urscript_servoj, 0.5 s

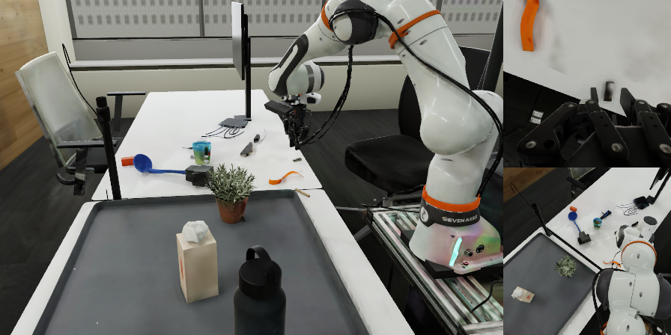R joints -54 37 -18 -100 16 134 78, 219 -628 65, -2 0 -100, 37 -93 -1, 34. Camera 550 759 593, -11 -91 -40, -99 12 0
servoj([-0.9392, 0.6453, -0.3214, -1.7412, 0.2756, 2.3453, 1.3672])
rq_move(157)

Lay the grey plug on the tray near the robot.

servoj([-0.9961, 0.6894, -0.2968, -1.6930, 0.2949, 2.3490, 1.3956])
rq_move(158)
